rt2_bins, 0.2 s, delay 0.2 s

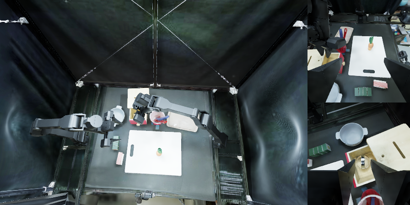R 168 82 170, 13 56 -82, 94 -33 -8, 30. L 2 162 295, 1 -77 -64, -100 -1 0, 85. Camera -228 -34 1250, 39 1 -92, 2 -100 -1

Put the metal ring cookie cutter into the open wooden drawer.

0 124 124 136 128 128 129 33 128 128 128 128 128 128 3
